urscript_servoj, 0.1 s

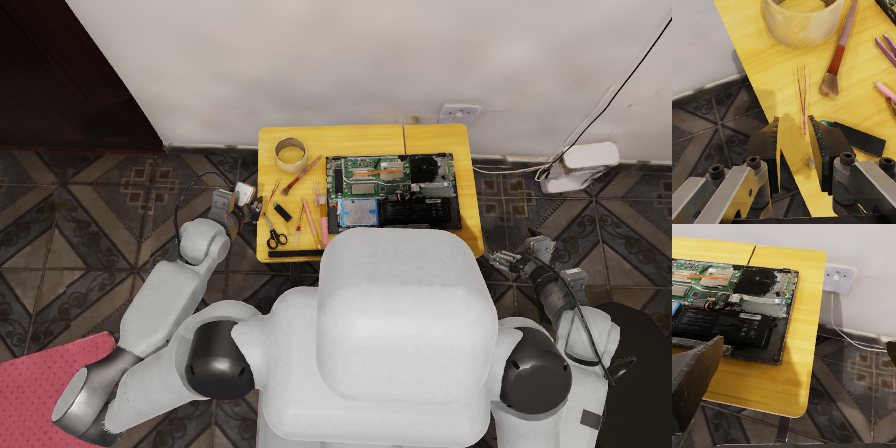R joints -114 78 72 135 20 -31 -41, 302 -317 209, 78 24 -57, 27 -96 -3, 100. L joints 88 -42 -28 -119 -44 41 -5, 406 277 81, 60 -19 -78, -31 -95 -1, 18. Camera -36 53 1285, 30 1 -95, 5 -100 0
servoj([-1.9917, 1.3644, 1.2639, 2.3528, 0.3405, -0.5399, -0.7192]) # right
rq_move(0) # right
servoj([1.5292, -0.7349, -0.4883, -2.0689, -0.7732, 0.7182, -0.0804]) # left
rq_move(208) # left

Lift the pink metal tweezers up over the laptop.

servoj([1.4174, -0.7050, -0.3713, -2.0094, -0.8239, 0.7243, -0.1229]) # left
rq_move(209) # left
